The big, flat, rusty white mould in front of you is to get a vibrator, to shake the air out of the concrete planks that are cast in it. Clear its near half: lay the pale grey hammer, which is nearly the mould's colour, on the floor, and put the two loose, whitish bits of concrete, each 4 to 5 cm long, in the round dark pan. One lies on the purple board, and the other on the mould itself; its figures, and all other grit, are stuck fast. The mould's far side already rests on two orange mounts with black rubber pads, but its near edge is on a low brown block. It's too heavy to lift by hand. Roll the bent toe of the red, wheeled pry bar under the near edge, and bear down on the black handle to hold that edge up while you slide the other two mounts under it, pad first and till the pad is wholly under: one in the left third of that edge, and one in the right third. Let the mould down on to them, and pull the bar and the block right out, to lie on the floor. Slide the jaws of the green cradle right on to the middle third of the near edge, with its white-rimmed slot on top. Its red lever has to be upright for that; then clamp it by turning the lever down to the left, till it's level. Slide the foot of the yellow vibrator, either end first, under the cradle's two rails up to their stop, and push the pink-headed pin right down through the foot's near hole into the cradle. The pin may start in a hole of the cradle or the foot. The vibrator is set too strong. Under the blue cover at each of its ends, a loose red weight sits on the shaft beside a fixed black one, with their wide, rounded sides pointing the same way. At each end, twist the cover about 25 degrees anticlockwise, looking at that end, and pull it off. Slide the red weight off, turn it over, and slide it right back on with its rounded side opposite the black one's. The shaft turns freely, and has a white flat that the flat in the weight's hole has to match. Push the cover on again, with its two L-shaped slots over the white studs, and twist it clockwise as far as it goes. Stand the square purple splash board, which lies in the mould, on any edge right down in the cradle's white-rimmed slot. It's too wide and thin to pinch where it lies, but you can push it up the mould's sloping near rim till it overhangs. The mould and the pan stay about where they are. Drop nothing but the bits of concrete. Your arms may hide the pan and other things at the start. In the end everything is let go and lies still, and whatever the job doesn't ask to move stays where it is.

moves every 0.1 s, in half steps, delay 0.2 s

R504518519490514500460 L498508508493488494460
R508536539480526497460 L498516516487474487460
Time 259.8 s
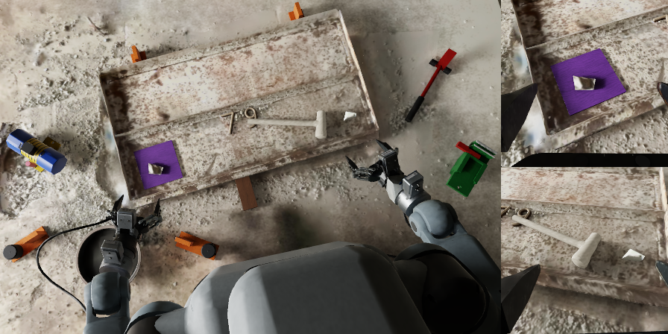C581 R576775315462558572589501546102e629690186 L421778279507558581600502491102e437695139

R501534549480530499470 L504510526485470484467
R501532551482530500489 L504508528485472486485
R499534551482530498500 L503506530487472487495
R503538550480530497500 L503508530487470485500
R501538549480530499500e464572568 L503510530487470485500e519554543
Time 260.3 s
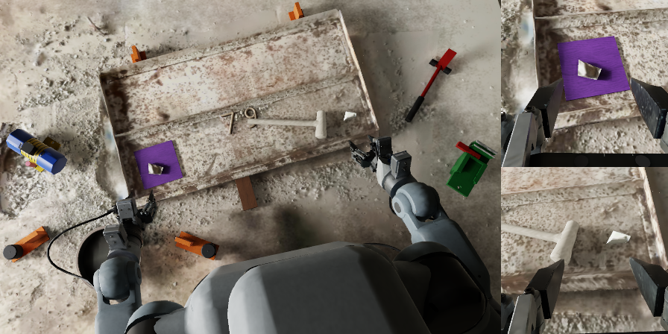C581 R579786325484573567598504519061e622704194 L419783282494571571598490518058e442704144

R504538552480530499500e466566578 L502510529487472485500e485542546
R502532544482524498500 L502512525485474486500
R500526537486520499500 L502512527485472486500
R502522527488514499500e512512562 L502514525485472486500e442524556
R505518522490512498500e512506554 L500516525485474486500e461532563
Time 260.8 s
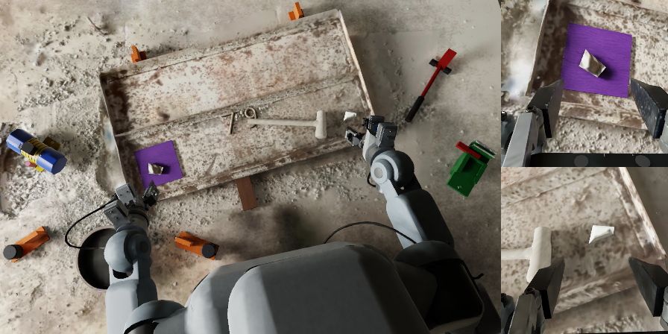C581 R580795336500584555600505493061e614720209 L419787288487581557586481547058e442716156

R507520524490514498500 L499516524484474488500
R502522525490516498500 L499516524484472488500
R503520523490514498500e496510552 L502516525485470484500e507544577
R498518516492510500500e505502548 L498516526485470484500e496536579
R507510516496506499500 L496516526485470486500
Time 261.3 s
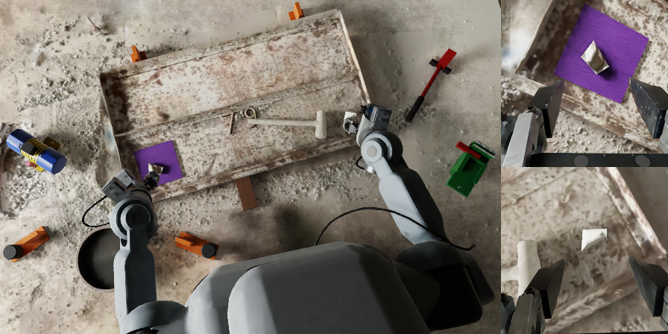C581 R581801341507589546598503480061e613723222 L419792292485591539567480571058e438725174

R502508509496504499500 L498518526483470486500
R501504504e523486526 L498518526483470486500e482518580
Re539476527 L496516526485470486500e463506574
R508500502 L493510513491484494500
L499512512492486492500
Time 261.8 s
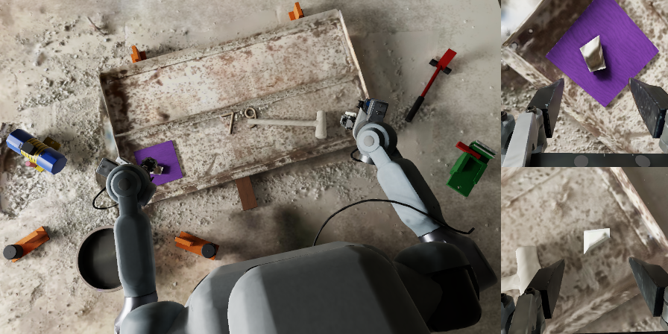C581 R582802344509590543597501476061e616722229 L419796298489597521542486589058e436731192

Re530478521 L500514510488480491500e438482537
Re538470529 L498510516490480491500e404464535
R505498503 L489506504494492499500
L499508506495492497500
Re525478524 L503510507492486492500e450474530
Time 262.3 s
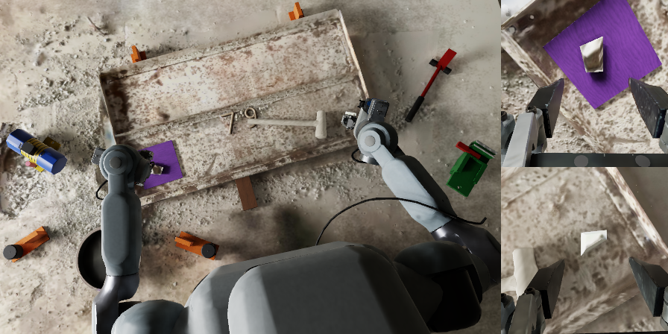C581 R582802343509590543597501477061e623717234 L418798301493599513529490595058e424728202

Re532470530 L495510511491486494500e442468536
R504500501 L491510510491486496500
R500502500 L499508506495492497500
Re506494508 L496502501e488492506
Le490494500
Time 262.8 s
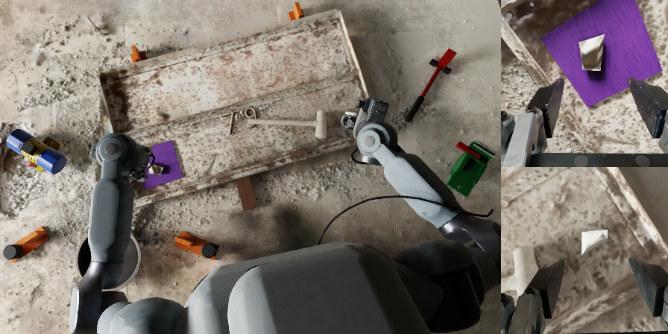C581 R582802343509590543597501477061e627713237 L419800303498600506518495598058e416723208

hold
hold
hold
R504522509 L502526502
R506546520 L500552502
R507560524 L501566496e492494506
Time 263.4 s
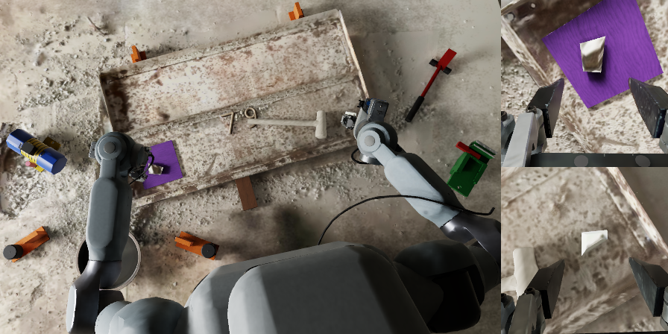C581 R582804345509590543597501477061e627713239 L418801303498600507518494598058e414723209

R507556522e487508532 L499562494e486490509
R505536513e498498528 L495540495
R506528512 L498532498
R505526513 L500530502
R504526511 L500530498e490492508
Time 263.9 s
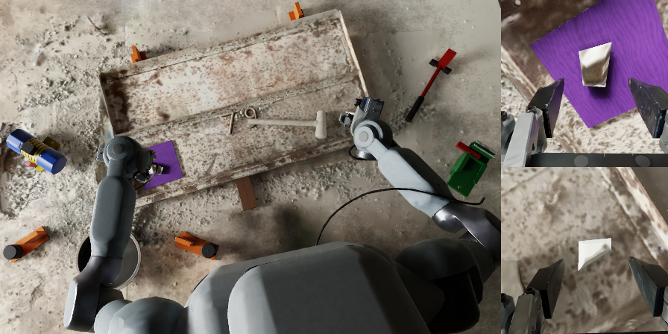C581 R584815349509590543597501477061e624715244 L418814303498600506518494598058e414722210

R500524508 L500524498e486490509
R498516508 L494516499
R499512506e500496516 L498514500
R499512506e500496516 L500514500
R503514507 L502516498
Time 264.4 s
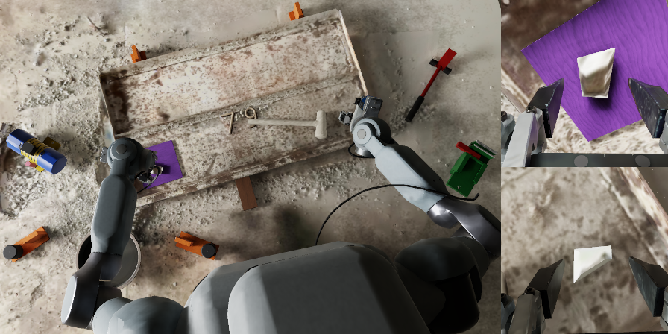C581 R584820352509590543597501476061e622716247 L418819303498600506518495598058e413721212

R501514506 L502516500e490494508
R497512505 L502514500e488492509
R497508503 L494508499
R498502502 L498504498
R496500501
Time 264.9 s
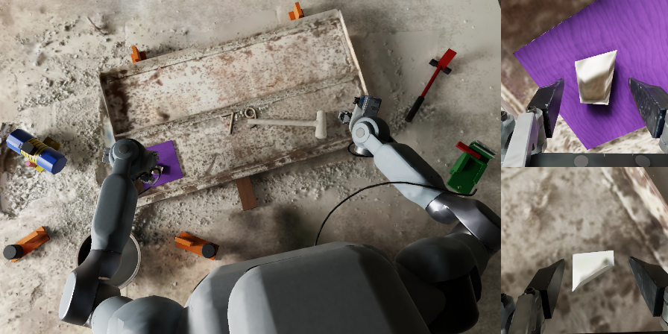C581 R585822353510590543597501477061e621716249 L418823303498600506518495598058e412721213

R496500501
R496500501
R496500501
R496500501
R496500499
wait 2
R498500500500502500460 L500500500500500500460
R498500500500502500460 L500500500500500500460
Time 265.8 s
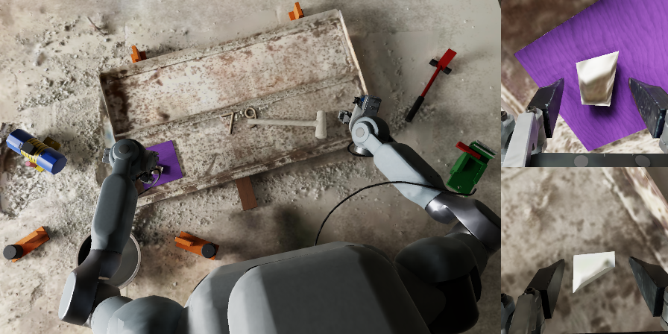C581 R585822353509590543597501477061e621716249 L418823303498600506518495598058e412721213

R498500500500500500460 L500500500500500500460
R502500500500500500465 L500500500500500500471
R502500500500500500465 L500500500500500500471
R502500500500500500465 L500500500500500500471
hold
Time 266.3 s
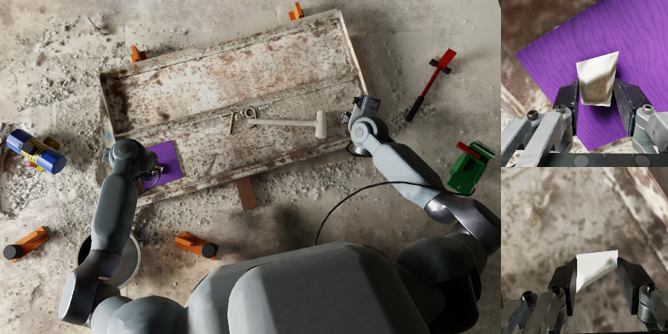C581 R584823353510590543597501476036e621716249 L418823303498600506518495598030e411720212

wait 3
R500470500 L498472498
R498442500 L499442496
R478432497502494500490 L491436486502508500490
R461440489502490500490 L489446469502516500490
R443462481500484500490 L480470446500520500490e451452456
R433476479500482500490e509488514 L478486442500522500490e449446453
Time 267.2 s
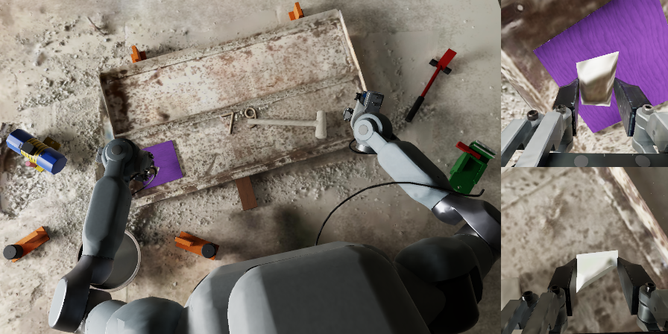C581 R581811352509589544598501479036e624714248 L416812299498600506522495597030e406715207

R430488476498480500490e506490520 L474494435500524502490
R430490482500480500490 L480496434500524500490
R428492482500480498490 L478496433498522500490
R423494478500480500490 L478496435498522500490
R423494478500480500490e493498523 L475498437500524500490
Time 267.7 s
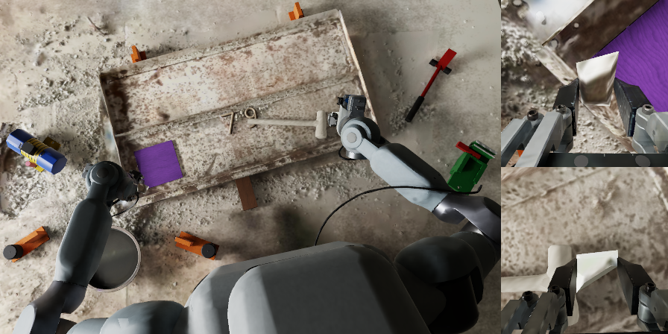C581 R565808347503590544600499495036e625712251 L409810283499600506541495591030e395702196

R427494479500480500490e496496528 L476500435500524500490
R431492480500480500490 L476500433498522500490
R431494480500480500490 L476500433498522500490
R423496478500480500490 L474500433500522500490
R425498479500480500490e485502531 L477502431500524500490
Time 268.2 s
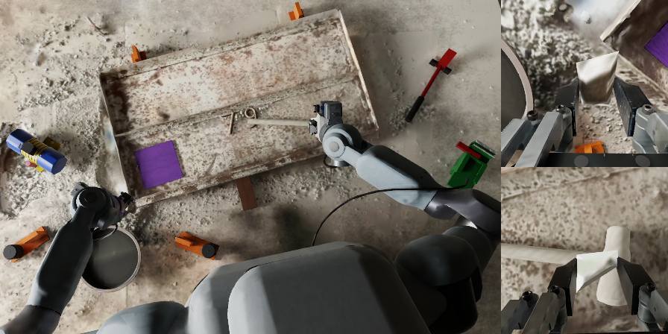C581 R547807342495590544599499513036e622713256 L402810267501600506559495580030e388686187

R427498479500480500490e485496538 L477504431498524500490
R431498480502480498490 L477504431498522500490
R427500477502480500490 L475506429498522502490
R426502475500478500490 L478508427496522501490
R429502480500480498490e474498541 L479508430496522499490
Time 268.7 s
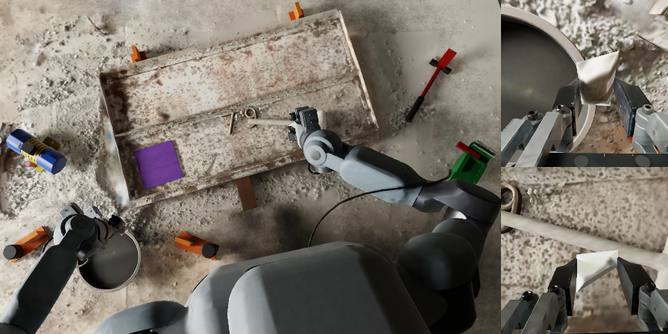C581 R529807337488589543595499530036e617715263 L394810251501600507575494566030e382669185

R429506480500480500490e472496549 L473506430498522500490
R432506482500480498490 L475512441498516502490
R435508481500482498490 L484520453498512502490
R431508480500480500490 L491520469500510500490
R433510479500480498490e465494547 L490516473498506500490
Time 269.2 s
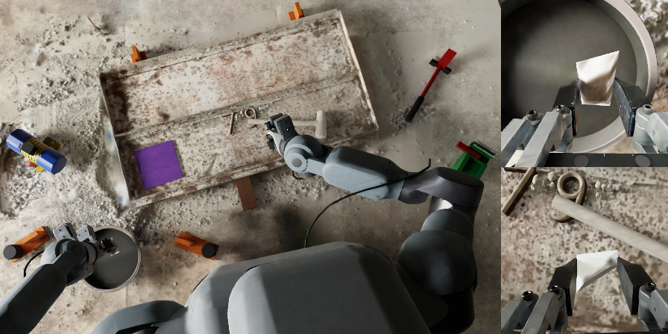C581 R511808332481589541588498547036e609716271 L389813237502600506585495552030e380659187

R433510480500482498490e461490555 L493524484
R432508482500480498490 L498534491
R433510480500480498490 L501532496
R435510481500480498490 L496526499
R435510479500482498490e453488545 L498518500
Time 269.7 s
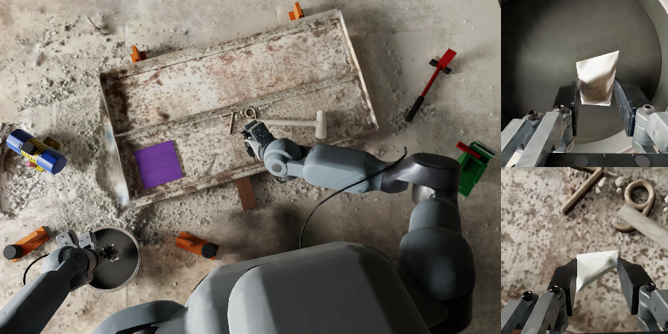C581 R493810327475589537579497562036e599716279 L388819233503600505586495550030e381664185

R442510485500484498490e454480549 L500510498
R463504493502488498490 L500506498
R481518496500494500490
R487530495e477490519
R490532498500496498490e476488523
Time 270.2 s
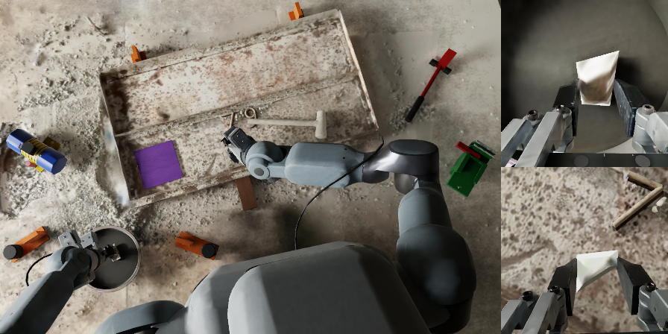C581 R481813323471590533571497571036e590714287 L388822233503600505586495550030e382668183

R494524501
R496514501
R496512499
R497514497e488488516
R499516496e488486518
